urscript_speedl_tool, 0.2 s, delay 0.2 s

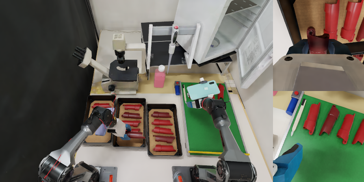R 327 864 483, 4 81 59, 97 -17 17, 45. L -61 906 315, 28 96 8, 9 -11 99, 36. Camera 1007, -2 83 56, 100 2 0

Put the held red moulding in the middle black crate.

speedl(in_tool([0.053, 0.098, 0.093, -0.10, -0.01, 0.37]), a=5) # right
rq_move(163) # right
speedl(in_tool([0.022, -0.010, 0.004, 0.01, 0.02, -0.09]), a=5) # left
rq_move(197) # left
